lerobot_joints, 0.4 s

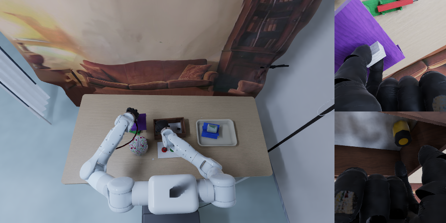R joints -61 -82 34 -77 -57 33 18, 515 78 71, 10 66 -74, -97 22 7, 34, tips 5 -127 191, 5 -169 193, -5 -135 119, 4 -134 105, 26 -135 103. L joints 52 -42 -53 -101 51 2 -56, 526 230 203, -13 -27 -95, 99 3 -15, 11, tips 23 140 187, 22 163 182, -2 143 106, 14 142 90, 39 133 86. Camera -103 27 1410, 50 -2 -87, -4 -100 0
{"right_j1.pos": -61.4, "right_j2.pos": -82.0, "right_j3.pos": 34.4, "right_j4.pos": -76.7, "right_j5.pos": -56.9, "right_j6.pos": 33.4, "right_j7.pos": 18.3, "right_grip.pos": 37, "right_thumb_x.pos": 4.7, "right_thumb_y.pos": -127.3, "right_thumb_z.pos": 190.6, "right_index_x.pos": 4.7, "right_index_y.pos": -168.9, "right_index_z.pos": 193.1, "right_middle_x.pos": -5.5, "right_middle_y.pos": -135.5, "right_middle_z.pos": 118.8, "right_ring_x.pos": 4.1, "right_ring_y.pos": -134.5, "right_ring_z.pos": 104.9, "right_little_x.pos": 25.6, "right_little_y.pos": -135.2, "right_little_z.pos": 102.7, "left_j1.pos": 52.1, "left_j2.pos": -42.3, "left_j3.pos": -53.1, "left_j4.pos": -101.2, "left_j5.pos": 50.8, "left_j6.pos": 2.3, "left_j7.pos": -56.0, "left_grip.pos": 12, "left_thumb_x.pos": 23.0, "left_thumb_y.pos": 140.2, "left_thumb_z.pos": 186.9, "left_index_x.pos": 22.1, "left_index_y.pos": 163.2, "left_index_z.pos": 182.3, "left_middle_x.pos": -1.5, "left_middle_y.pos": 142.6, "left_middle_z.pos": 105.9, "left_ring_x.pos": 14.1, "left_ring_y.pos": 142.4, "left_ring_z.pos": 90.0, "left_little_x.pos": 39.4, "left_little_y.pos": 133.2, "left_little_z.pos": 85.9}

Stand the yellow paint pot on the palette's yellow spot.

{"right_j1.pos": -61.9, "right_j2.pos": -83.5, "right_j3.pos": 34.7, "right_j4.pos": -72.1, "right_j5.pos": -56.1, "right_j6.pos": 31.3, "right_j7.pos": 14.4, "right_grip.pos": 41, "right_thumb_x.pos": 5.2, "right_thumb_y.pos": -127.6, "right_thumb_z.pos": 190.4, "right_index_x.pos": 5.0, "right_index_y.pos": -168.3, "right_index_z.pos": 192.8, "right_middle_x.pos": -5.6, "right_middle_y.pos": -135.5, "right_middle_z.pos": 118.7, "right_ring_x.pos": 4.1, "right_ring_y.pos": -134.5, "right_ring_z.pos": 104.9, "right_little_x.pos": 25.6, "right_little_y.pos": -135.2, "right_little_z.pos": 102.7, "left_j1.pos": 52.1, "left_j2.pos": -42.3, "left_j3.pos": -53.1, "left_j4.pos": -101.2, "left_j5.pos": 50.8, "left_j6.pos": 2.3, "left_j7.pos": -56.0, "left_grip.pos": 0, "left_thumb_x.pos": 22.7, "left_thumb_y.pos": 140.2, "left_thumb_z.pos": 187.0, "left_index_x.pos": 21.9, "left_index_y.pos": 163.6, "left_index_z.pos": 182.6, "left_middle_x.pos": -1.6, "left_middle_y.pos": 142.6, "left_middle_z.pos": 105.8, "left_ring_x.pos": 14.1, "left_ring_y.pos": 142.4, "left_ring_z.pos": 90.0, "left_little_x.pos": 39.4, "left_little_y.pos": 133.2, "left_little_z.pos": 85.9}
